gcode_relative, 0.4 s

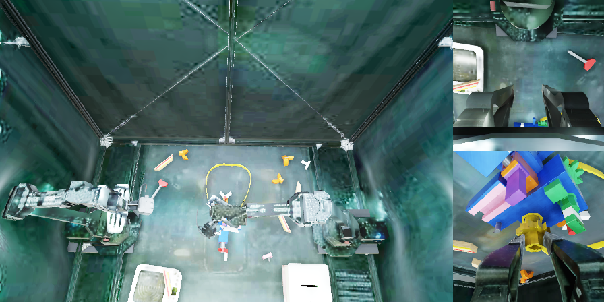R 64 -19 97, 25 -24 -94, 67 74 -1, 18. L 2 337 277, 1 -8 -100, 100 2 1, 33. Camera -226 20 1231, 44 -2 -90, 1 -100 2

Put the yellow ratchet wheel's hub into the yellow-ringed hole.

T1 G91 G1 X0.0 Y-0.3 Z-8.1 A0.0 B0.0 C0.0 S0.0
T2 G91 G1 X0.0 Y0.0 Z0.0 A0.0 B0.0 C0.0 S34.0
